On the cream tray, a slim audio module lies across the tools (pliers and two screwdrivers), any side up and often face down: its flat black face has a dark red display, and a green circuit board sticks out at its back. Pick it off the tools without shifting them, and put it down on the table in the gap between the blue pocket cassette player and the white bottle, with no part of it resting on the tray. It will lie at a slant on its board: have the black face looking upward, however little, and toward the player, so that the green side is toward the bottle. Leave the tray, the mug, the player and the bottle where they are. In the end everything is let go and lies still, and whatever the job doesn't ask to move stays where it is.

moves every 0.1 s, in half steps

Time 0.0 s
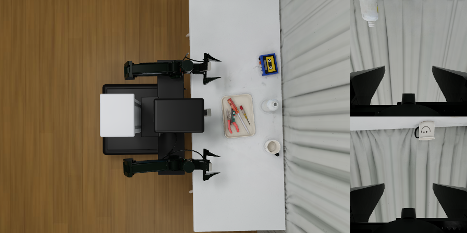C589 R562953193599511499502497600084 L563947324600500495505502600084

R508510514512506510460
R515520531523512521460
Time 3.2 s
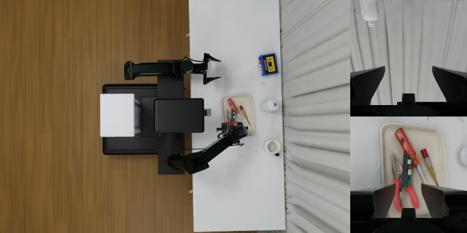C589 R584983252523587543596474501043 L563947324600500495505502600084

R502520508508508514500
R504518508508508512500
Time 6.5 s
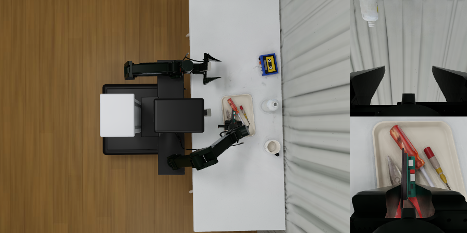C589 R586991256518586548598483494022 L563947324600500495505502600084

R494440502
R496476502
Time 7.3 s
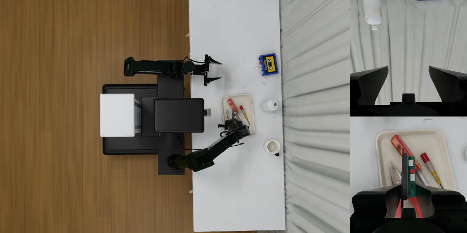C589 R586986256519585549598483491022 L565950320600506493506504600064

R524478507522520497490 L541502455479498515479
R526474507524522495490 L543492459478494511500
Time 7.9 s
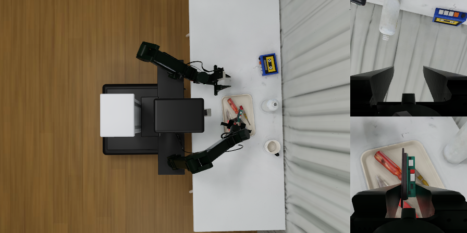C589 R592982258532574558593484468022 L577952306597523491503525597052

R524474509524522495490 L544502447477498517500
R526472509524522495490 L544506447477498517500
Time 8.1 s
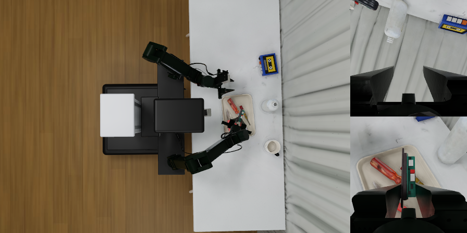C589 R594980258537570561591486461022 L581952300595528489502532595052

R530470507526522495490 L546510445477498521500
R528472507524520495490 L544512445479500521500
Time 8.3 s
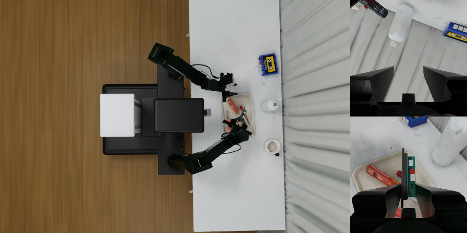C589 R596979258542566562588488453022 L586952295594533487499538592052

R526470507524520495490 L542512443477500521500
R526470507524522495490 L544516439477500523500
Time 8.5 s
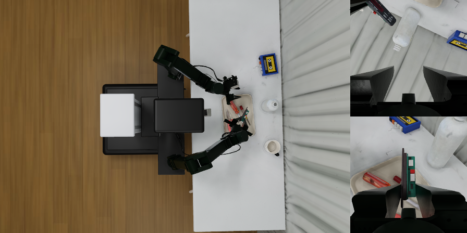C589 R598977259547561564584490447022 L590953290591538485496544590052

R528470505522522495490 L542514441479500521500
R528470505524522495490 L540514443479502523500
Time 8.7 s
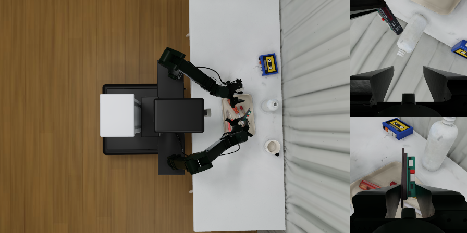C589 R601975259552557564580493440022 L594954284589543482493550586052

R526472505524522495490 L540514443479502523500
R524474505522520495490 L538514445479502521500
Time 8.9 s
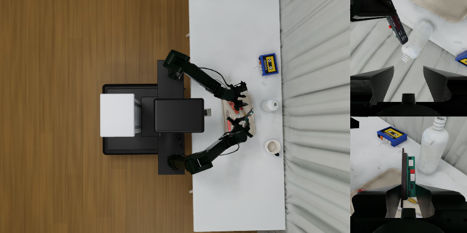C589 R603973259557552563576496435022 L598955279585547478490555583052

R518482505514512494490 L523514465487500516500
R514484504512510496490 L519512471490500512500
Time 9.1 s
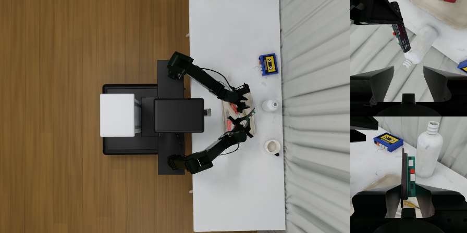C589 R604972260560549563573498432022 L601956276583550476488558580052

R512486504512510496490 L519510473492500512500
R512486504512510496490 L519512471492502512500
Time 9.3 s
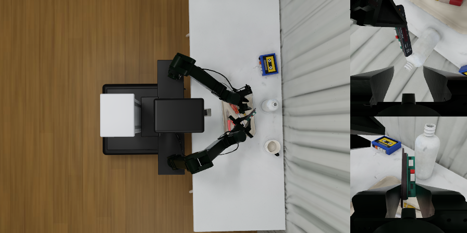C589 R605971260562547562571500429022 L603956274582552475486560579052

R512488504510508496490 L515510476492502510500
R510488502508506496490 L513512480494500508500
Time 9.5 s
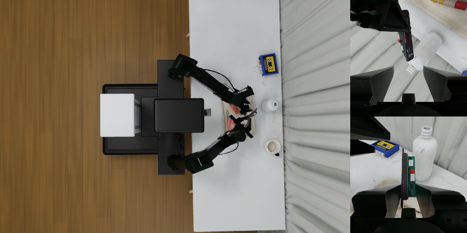C589 R606970260564545562569501427022 L604957272580553473485562577052

R508490502508504498490 L513510484496500508500
R506490504508504498490 L510508486496500508500
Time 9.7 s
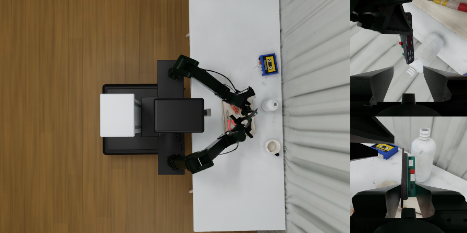C589 R606970260565544562568503426022 L605957270579554472484563576052

R506492504506504498490 L508508486496502506500
R506490504506504496490 L510508488498500506500
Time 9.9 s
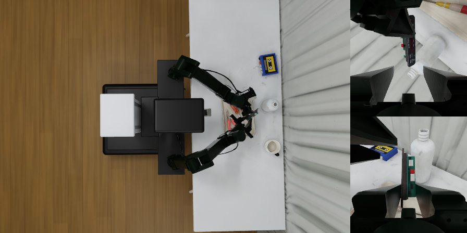C589 R607970260566543561567504425022 L606957269578555471483564575052

R506492502506504496490 L510508490
R504494502504502496490 L506506494
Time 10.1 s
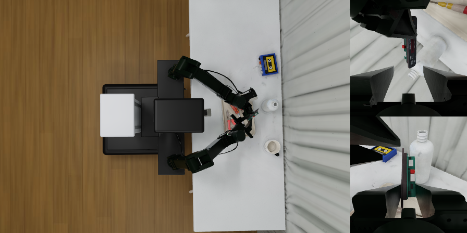C589 R607969260567542561566504425022 L607957268578555471482564574052

R502494502 L502508498
R502494502 L500506498
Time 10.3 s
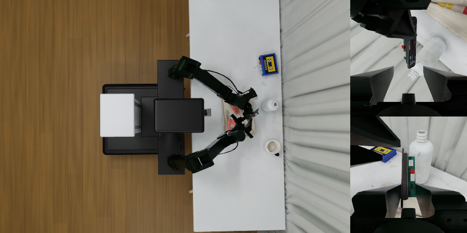C589 R607969260567542561565504424022 L607957268578556471482564574052

R502494502 L500506498
R502496502 L500506498
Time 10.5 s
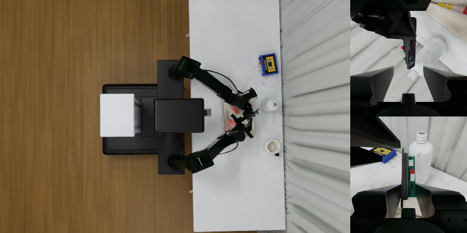C589 R608969260568541561565504424022 L607957268578556471482564574052

L500506498
L500504498
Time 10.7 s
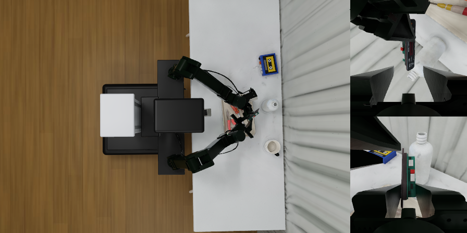C589 R608969260568541561565504424022 L607958268578556471482564575052

hold
hold
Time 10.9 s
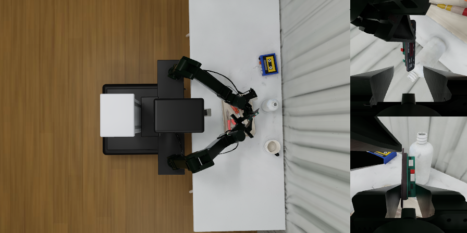C589 R608969260568541561566504425022 L607958268577556471482564575052

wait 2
L510512492498500500500
L519520485
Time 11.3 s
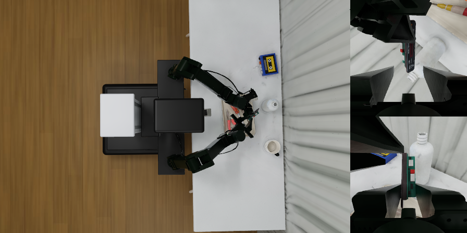C589 R608969260568541561566504425022 L608960267577557471481564575052

L521522481
L512508486
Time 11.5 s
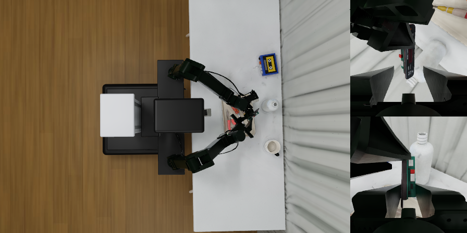C589 R608969260568541561566504425022 L609962266577557471481564575052

L514504490
L516504493
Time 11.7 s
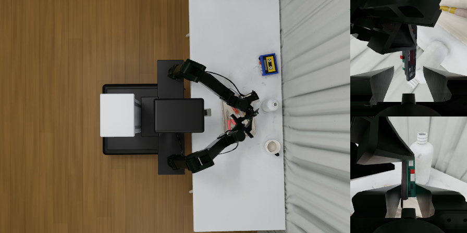C589 R608969260568541561566504425022 L610962265577557471481564575052

L516508493
L514506494
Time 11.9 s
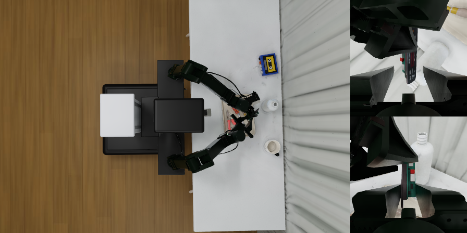C589 R608969260568541561566504425022 L612964264577557471481564575052

L514506496
L514506496
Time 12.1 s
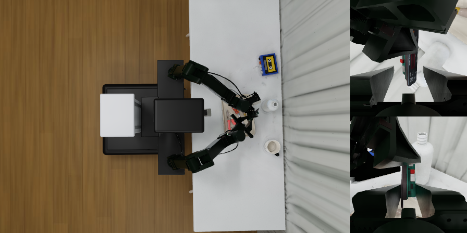C589 R608969260568541561566504425022 L613964264577557471481564575052

L514506496
L510502498498500500463
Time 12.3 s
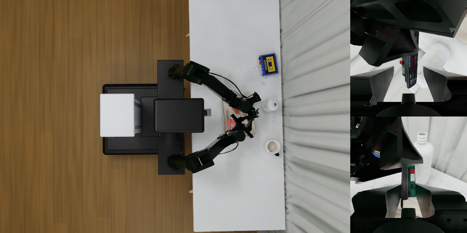C589 R608969260568541561566504425022 L614965263577557471481564575045

L506500500498500500463
L502498500498502500476
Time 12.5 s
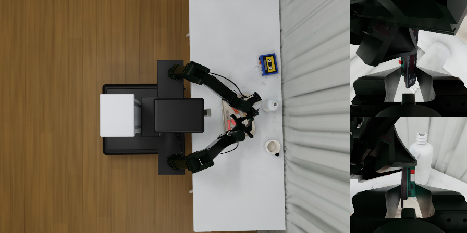C589 R608969260568541561566504425022 L614965264577557472481564575026

L500498498498502500490
L502498498498502498490
L502498498498502498490
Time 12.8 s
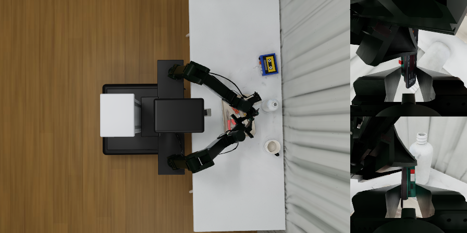C589 R608969260568541561566504425022 L614965264577557471481564575026

hold
hold
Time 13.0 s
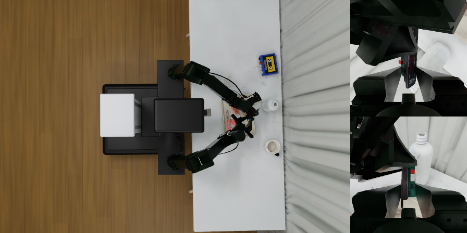C589 R608969260568541561566504425022 L614965264577556471481564574026

hold
hold
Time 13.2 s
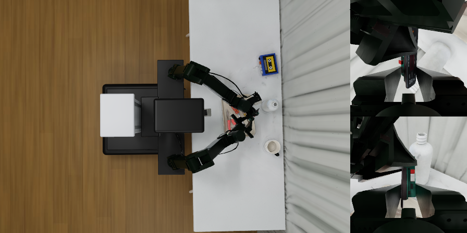C589 R608969260568541561566504425022 L614965264577556471482564574026

R498500502502500502523
R498500502502500502523
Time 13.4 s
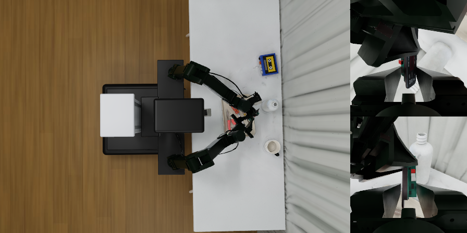C589 R608969260568541561566504425033 L614965263578555470482565574026

R498500500500500500517
L498504504
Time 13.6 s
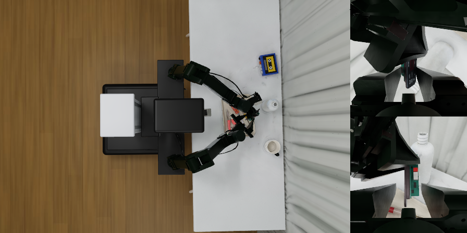C589 R607969261567541562566505425043 L614964263578555469483565574026

R485490481 L498506504
R467480467 L498504504
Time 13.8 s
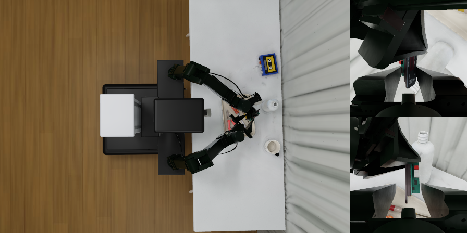C589 R605968259567541562566505425043 L614964263578555470483565574026

R469476467 L505520528508504508490
R477482473 L516534553514510514490
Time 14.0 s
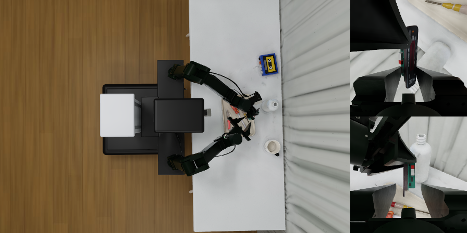C589 R602965256568541561565504425043 L615966266576558470482563576026

R479488479 L522542565517516519490
R486492486 L513528538512514512490
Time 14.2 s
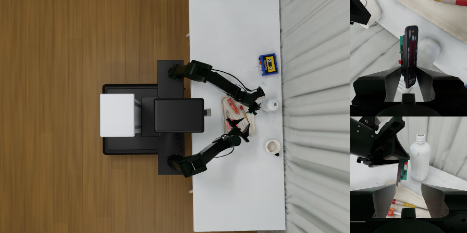C589 R601964255568541561566504425043 L617970273572564471481558579026

R488492488 L513524534512514510490
R484492485 L521526543514516512490
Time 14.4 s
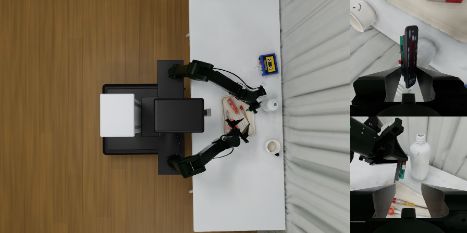C589 R599964254568541561566505425043 L619972276568567470483555582026

R483490481 L528532561517518517490
R488492488 L515526541512514512490
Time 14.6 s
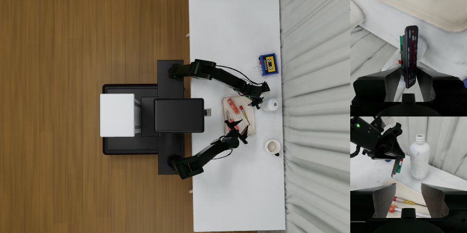C589 R598963252568541561566504425043 L622975282564571471483549585026

R490494490 L517522537512514512490
R488492488 L527522541514516514490
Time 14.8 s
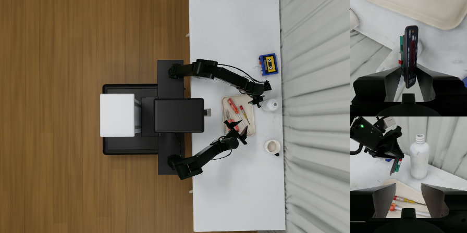C589 R597963251568541561566505425043 L624976285560575471485546588026

R486490486 L536526561517518517490
R490494490 L517522541512512512490
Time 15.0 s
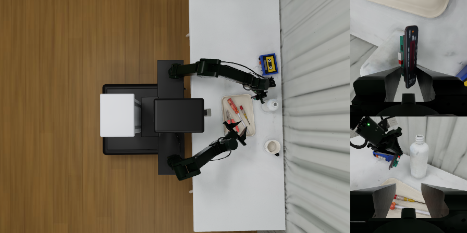C589 R596962250568541561566504425043 L628978292556579473487540590026

R490494492 L515522535512514514490
R490494490 L529520537513518516490
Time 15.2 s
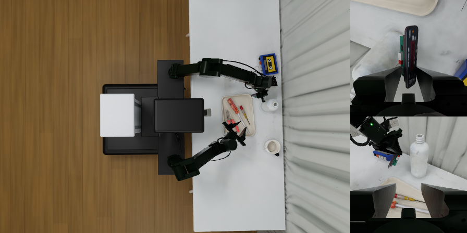C589 R595961250568541561566505425043 L630980294551581473489537592026

R488492488 L536524555517518519490
R492496490 L534534557519518521490
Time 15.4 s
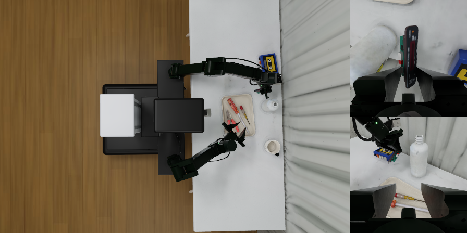C589 R594961249568541561566505425043 L635981300546585476492531595026

R496498496 L534538549519520523490
L531538545517518521490
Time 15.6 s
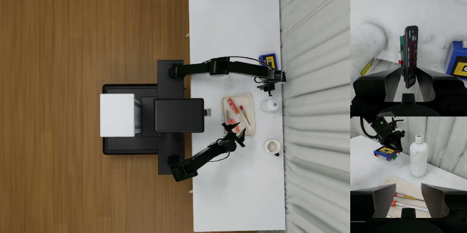C589 R594961248568541561566505425043 L639984305540589478496526597026

L517548531515516521490
L510552514513514518490
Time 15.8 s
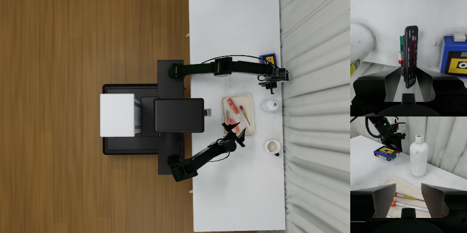C589 R594961248568541561566504425043 L642988308535592481499521598026

L504552502511514516490
L502542502510510514490
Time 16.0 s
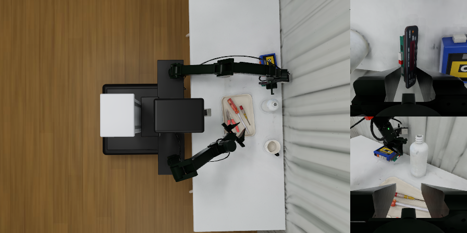C589 R594961248568541561566504425043 L643992309531594483502517598026

L500532498506506508490
L496528494502504506490
